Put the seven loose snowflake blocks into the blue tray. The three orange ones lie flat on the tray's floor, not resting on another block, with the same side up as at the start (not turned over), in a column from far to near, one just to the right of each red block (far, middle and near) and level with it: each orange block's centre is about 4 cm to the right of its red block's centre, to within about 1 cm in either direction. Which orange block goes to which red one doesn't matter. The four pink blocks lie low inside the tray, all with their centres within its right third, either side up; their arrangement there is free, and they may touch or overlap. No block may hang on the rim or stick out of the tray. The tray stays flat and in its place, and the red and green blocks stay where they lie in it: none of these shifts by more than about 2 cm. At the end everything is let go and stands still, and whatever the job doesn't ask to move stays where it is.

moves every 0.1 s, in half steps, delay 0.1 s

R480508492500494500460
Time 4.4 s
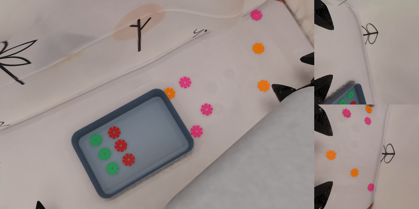C576 R576701315459581543574503567093e615650209 L429702245487558580599500516092e493634134

R459518483501486498460
R430532471499476497460
R410540460497470497475e539492525
R396544454498466499490e543496537
R394544453499464497500
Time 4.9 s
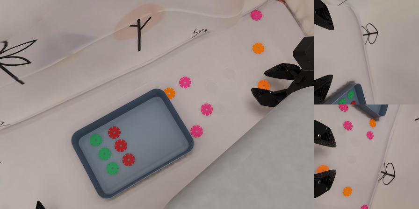C576 R561707309454581536562501578047e619649212 L429702245487558580599500516092e493634134

R396544454499466497500
R394540458499466497500
R413534464499472497500
R431526473501476498500
R464514487500488500500
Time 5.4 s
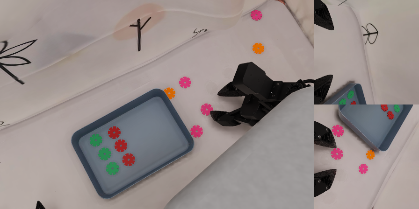C576 R537717299448583521538501592046e621652223 L429702245487558580599500516092e493634134

R488506497
hold
hold
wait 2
R500518500
R502536501
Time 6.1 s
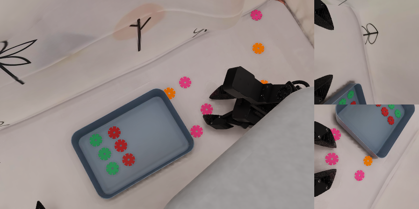C576 R534719298447582520535500594046e621653225 L429702245487558580599500516092e493634134

R505534498
R505518498
R503508499
R503510499
R503510499
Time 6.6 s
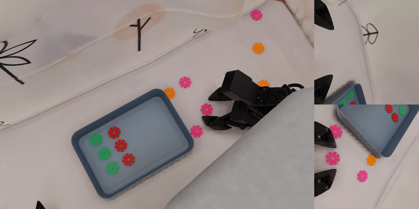C576 R534724298447582520535500594046e620653224 L429702245487558580599500516092e493634134

R503508499e510496508
R501504498e510496508
R503504499
R501502498
R501502498
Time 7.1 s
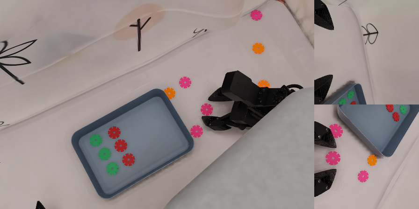C576 R534725298447582520535500594046e621653225 L429702245487558580599500516092e493634134

R503502497
R503502497
R502502496
R501502498
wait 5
R503502499501500498474
R503502499501500498474
R504502500500500500480
R507504503501500498491
R506496502501500498491
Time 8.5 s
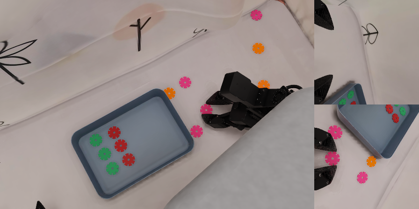C576 R534724298446582519535500594030e621653225 L429702245487558580599500516092e493634134

R506488502501500498491
R501470503
R495452502
R489452506
R491462507
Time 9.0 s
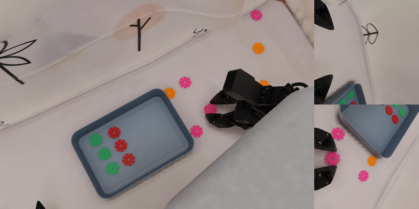C576 R535720297448583519535501594030e622653226 L429702245487558580599500516092e493634134

R491476505
R491486505
R492490503
R494490504
R494490504
R494492504
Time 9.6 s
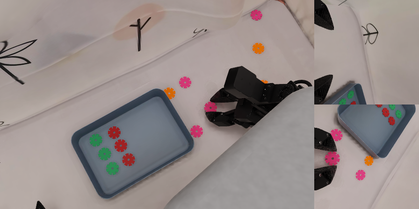C576 R535717298448583519535500594030e623653227 L429702245487558580599500516092e493634134

R494494504
R497496503
R497496501
hold
hold
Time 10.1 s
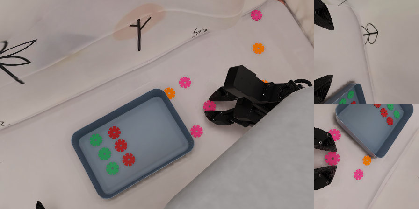C576 R534716298447583520535500594030e622653228 L429702245487558580599500516092e493634134

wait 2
R479488498500498500490
R458474496500494500490
R418462494501488503490
R394464490501484503490
R373476488501482503490
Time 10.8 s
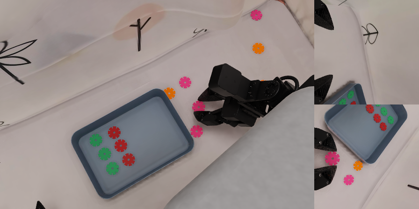C576 R524712297447583517530500595030e617656235 L429702245487558580599500516092e493634134

R370490489502482501490
R383512490502484501490
R397532492502484501490
R438554493500490500490
R467564497
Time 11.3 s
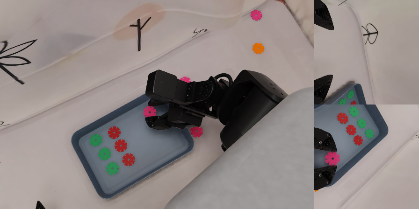C576 R496714294444582510517500599030e599662248 L429702245487558580599500516092e493634134

R493556497
R502538496
R504518502498500499514
R504510502498500499510
R502504501500500500507
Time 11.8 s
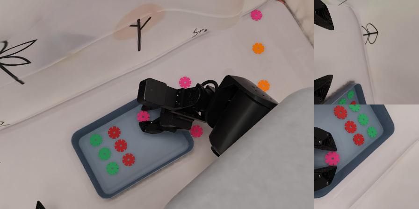C576 R493723293444582509516500599034e597663246 L429702245487558580599500516092e493634134

hold
hold
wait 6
R504474502
R506448502
R517430522502508501500
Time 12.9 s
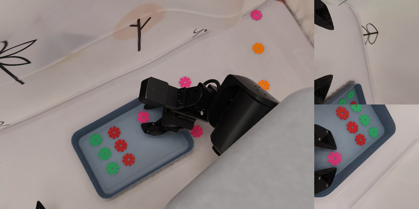C576 R495721293445583508516501599039e597663247 L429702245487558580599500516092e493634134

R534430538502514501500
R563450563504522502506
R578470583504526502506
R596496588500530500505
R595500590500532500500
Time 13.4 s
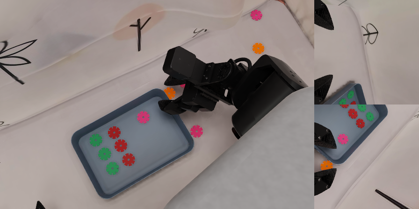C576 R509710307447583518532500595043e601662248 L429702245487558580599500516092e493634134

R597508588500532500500
R594510587499532502500
R598516587498534499500
R596516586500532500500
R596514588500532500500
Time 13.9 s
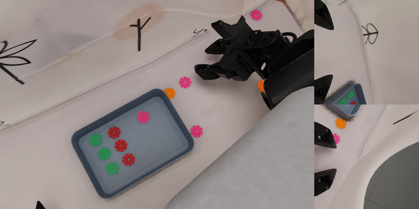C576 R533712329454582532557500582044e604661245 L429702245487558580599500516092e493634134

R598516587498532499500
R595512590500532500500
R594512591502532501500
R591514588500532500500
R590514585499532502500
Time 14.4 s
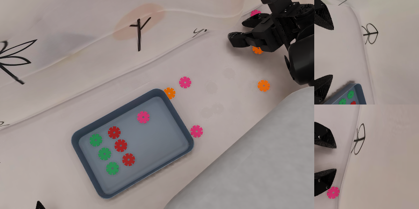C576 R557716351465583544577500563044e602662249 L429702245487558580599500516092e493634134

R573508574501526503500e496494540
R560506560500520500500e504494536
R532502533500510500500
R508498512
hold
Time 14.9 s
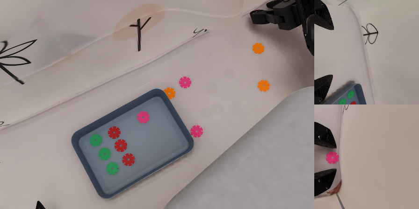C576 R572718365472583549587500549044e601661256 L429702245487558580599500516092e493634134

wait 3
R496518500
R497536501
R500538496
R502526496
R501514498e515496500
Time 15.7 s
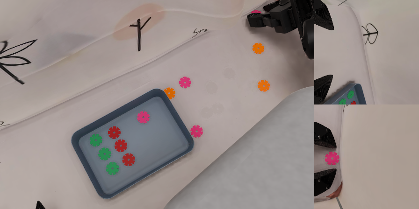C576 R571723365472582549587500549044e600661255 L429702245487558580599500516092e493634134

R501508498e521496502
R505504498501500498475
R502504496501500498475
R501502498501500498481
R502502496498500499491e516496504
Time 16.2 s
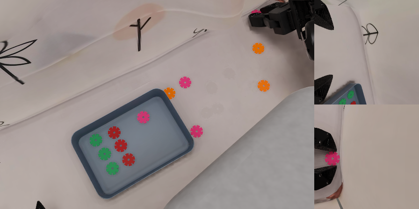C576 R571725365472582550587500549030e602661255 L429702245487558580599500516092e493634134

R502494494498500499491e521494502
R506486492499498497491
R503468493
R503456493
R502460496
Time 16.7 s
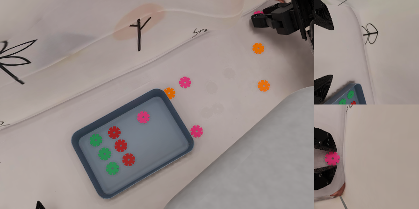C576 R572721363473583548587500549030e605660256 L429702245487558580599500516092e493634134

R503470499
R500484500
R499492502
hold
hold
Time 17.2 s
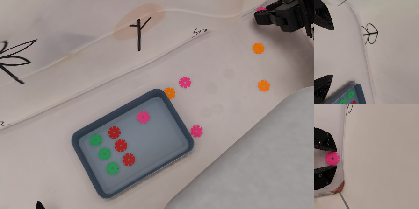C576 R572716363473583549587500549030e606659256 L429702245487558580599500516092e493634134

hold
hold
hold
hold
R481496479502492501490
R461494458502484501490
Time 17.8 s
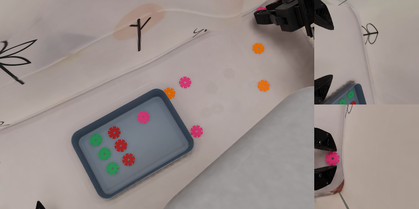C576 R572716362472583549587499550030e607659255 L429702245487558580599500516092e493634134

R432494424499470502490
R416492406498464499490
R405492395498460499490
R402490392500458500490
R405490391500458500490
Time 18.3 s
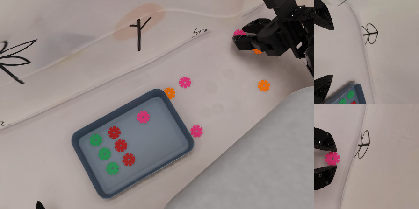C576 R553713342460582540570500572030e613658248 L429702245487558580599500516092e493634134

R405490391498458499490
R404490393500458500490
R404490393500458500490
R405492391498458499490
R403490394500458500490
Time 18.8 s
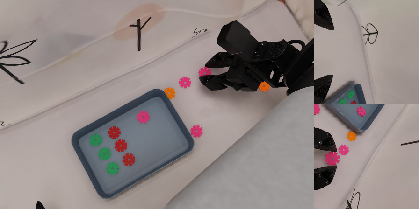C576 R529711316448583522540500592030e618656249 L429702245487558580599500516092e493634134

R401492396501458503490
R402496392499458502490
R410510399500462500490
R417524409500464500490
R442550437500474500490
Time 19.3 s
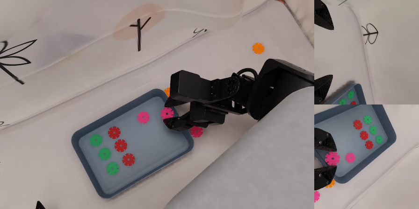C576 R506711290443582503506500600030e614657257 L429702245487558580599500516092e493634134

R466568462500484500490
R490562483499494497490e489508480
R499544491e491508479
R500522496498500499514
R502510501501502498510
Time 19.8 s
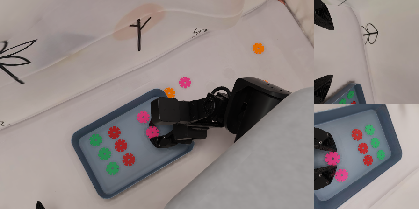C576 R500723283443582497495500600031e610658256 L429702245487558580599500516092e493634134

R499502502500500500507
hold
hold
hold
hold
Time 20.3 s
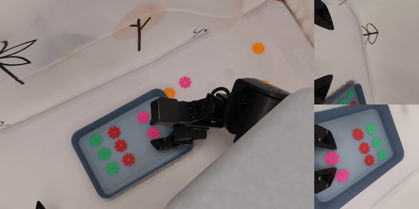C576 R500723283444582497496500600039e610658256 L429702245487558580599500516092e493634134

R502474505500502500500
R503446508
R512430533503508499500
R529432555503514497500
R548452587502520494506
R560474605500524494506
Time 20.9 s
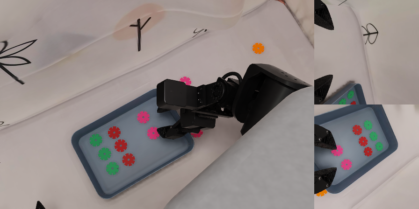C576 R505712290446584501503500600039e610657260 L429702245487558580599500516092e493634134

R568504613501528492505
R567524608499528491500
R552544578499520493500
R536552554500514496500
R519536521496508498500e494508482
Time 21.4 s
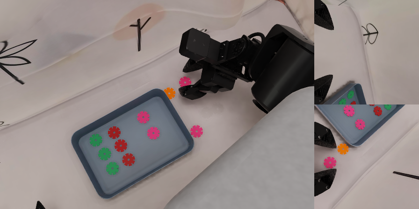C576 R519715315453587512523499597044e612656263 L429702245487558580599500516092e493634134

R507514503e494506489
hold
hold
hold
R499518497
R499536497
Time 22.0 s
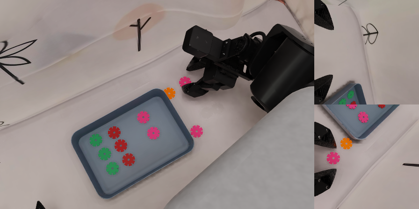C576 R521719317453588513526500597044e611657261 L429702245487558580599500516092e493634134

R502536496
R503524497
R500512500
R501508498
R501504498500500500475
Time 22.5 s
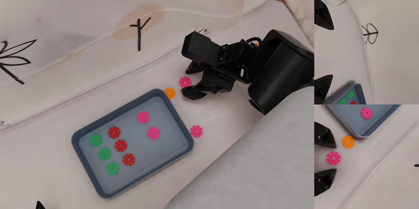C576 R521725316453588512526500597044e611657259 L429702245487558580599500516092e493634134

R501502498500500500475
R503502499501500498481
R504504500501500498491
R504494500501500498491
R503486499501500498491
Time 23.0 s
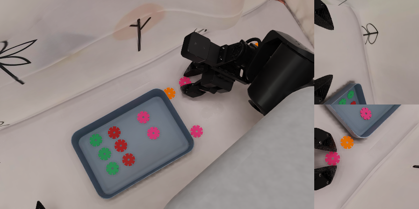C576 R521724316453588513526500597030e611657259 L429702245487558580599500516092e493634134

R498470499
R496456500
R497458503
R495468502
R496482500
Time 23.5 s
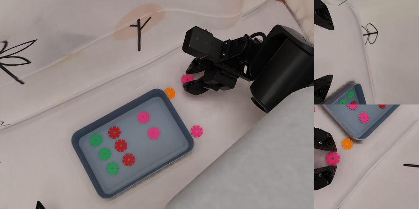C576 R521717316454588513526500597030e611656261 L429702245487558580599500516092e493634134

R497492501
hold
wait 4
R486482486499488502490
R477466471500478500490
R459464453500462500490
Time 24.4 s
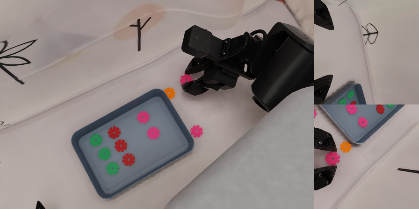C576 R520714314453588510521500598030e612655264 L429702245487558580599500516092e493634134

R447472435500448500490
R447486430502444501490
R447496430502444501490
R454524433501450498490
R457540441501454498490
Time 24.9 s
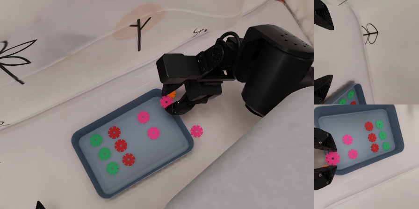C576 R507710297452587488476500597030e612650277 L429702245487558580599500516092e493634134

R473558461499470497490
R486564481501484498490
R499552493
R502534496
R501518498498500499514
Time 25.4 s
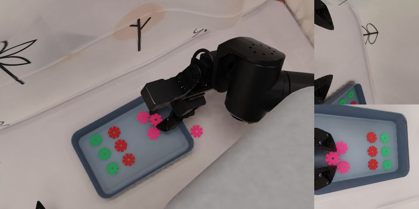C576 R502722290456588480457499590030e607650280 L429702245487558580599500516092e493634134

R501510498498500499510
R499504497500500500507
hold
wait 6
R503476499500502500500
R504452500
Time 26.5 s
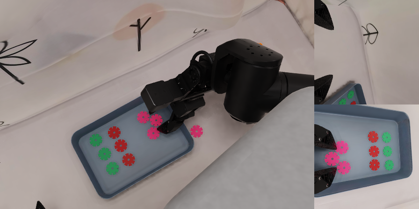C576 R502723290457588480457500590039e607650279 L429702245487558580599500516092e493634134

R523436497502510494500
R543432496506520492500
R569450481505530487506
R594474472505540483506
R592502467503536482505
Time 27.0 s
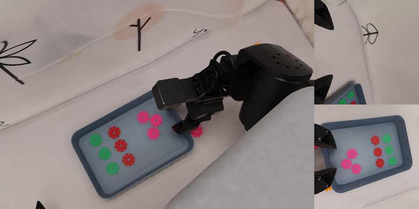C576 R514710289462592491476500597041e611649277 L429702245487558580599500516092e493634134

R579520466500532485500
R548544474498522488500
R533562477498516490500e494540389
R518544482496506494500e498522428
R512520492
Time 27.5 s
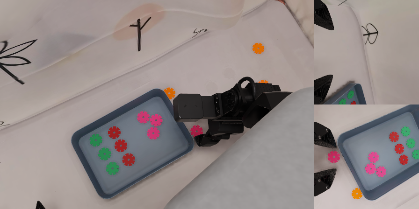C576 R527717284470595499495499600044e614656260 L429702245487558580599500516092e493634134

hold
hold
hold
R501518503
R501536503
R504536500
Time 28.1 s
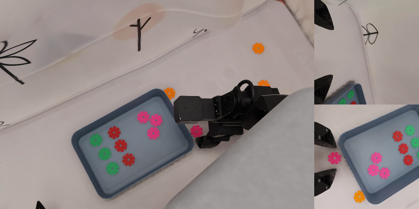C576 R527720284470595499495499600044e613657255 L429702245487558580599500516092e493634134

R504524500e494508463
R502512501e492508466
R503510497
R503504499500500500475
R502502501500500500475
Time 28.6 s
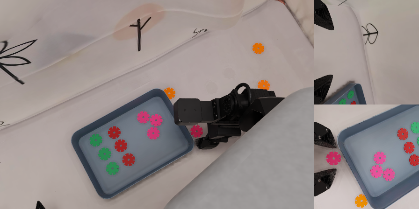C576 R527725284470596499496500600042e613658249 L429702245487558580599500516092e493634134

R504502500500500500481
R506502502498500499491e495504481
R506494500499500497491e492504482
R503484499500502500491
R499468497
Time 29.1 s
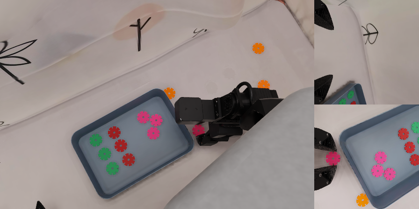C576 R528724284471596499496500600030e612659247 L429702245487558580599500516092e493634134

R499456497
R497460501
R495470502e490504494
R497484501e490506483
R499496497
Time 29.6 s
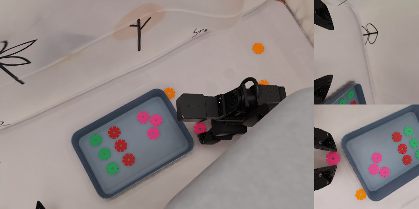C576 R528716284470595499496500600030e612659249 L429702245487558580599500516092e493634134

hold
hold
hold
hold
hold
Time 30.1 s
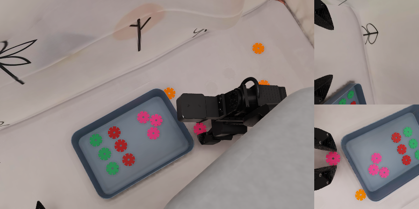C576 R528716284470595499496500600030e611659248 L429702245487558580599500516092e493634134

R492476499500496500490
R484454498500490500490
R446456495502470501490
R416470489502454501490e442508551
R411504489502454501490e442508541
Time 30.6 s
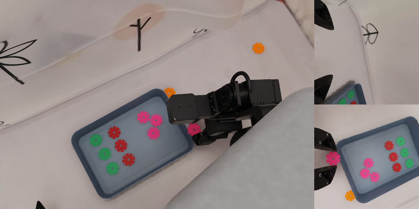C576 R522709282471596494481501598030e607659255 L429702245487558580599500516092e493634134

R421534491502460501490
R452558495501474498490
R475570498500488500490
R494556500e504500502
R503536497e506498507
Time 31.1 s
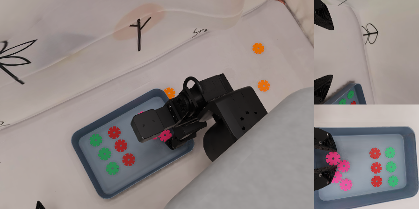C576 R507720280473595487457500590030e598661259 L429702245487558580599500516092e493634134

R504514502501500498514
R502506501501500498510
R500502500500498500507
hold
hold
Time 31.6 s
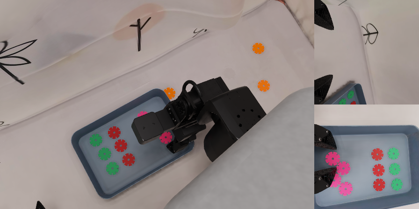C576 R508723279473595487457500590039e599660260 L429702245487558580599500516092e493634134

hold
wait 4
R503470503500502500500
R506442507500504500500
R519430527500514506500
R541434543499524508500
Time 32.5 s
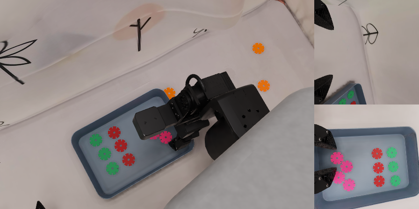C576 R509716281473595487460501592039e601659261 L429702245487558580599500516092e493634134

R573462570498540510506e568482498
R588486585497548512506e578484470
R604504593497554512505
R604512593499554513500
R608518593499556513500
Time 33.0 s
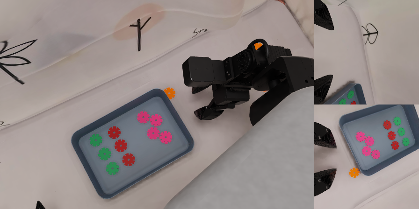C576 R528710301460592499497499600044e614657255 L429702245487558580599500516092e493634134

R607520592499556513500
R608522593502556512500
R608524593504556510500
R607524590504556510500
R607524590504556512500
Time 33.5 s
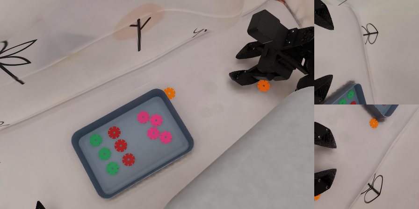C576 R554715325455586523544499590044e615658238 L429702245487558580599500516092e493634134

R589520576504546510500
R571516562504538506500e490504502
R534508532503520503500e506498507
R514502508
hold
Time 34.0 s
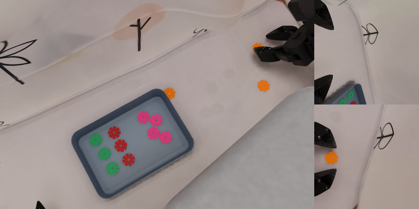C576 R570718340459582539569500572044e610659236 L429702245487558580599500516092e493634134

hold
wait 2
R500518500
R500536500
R500536496
R500526496e519494506
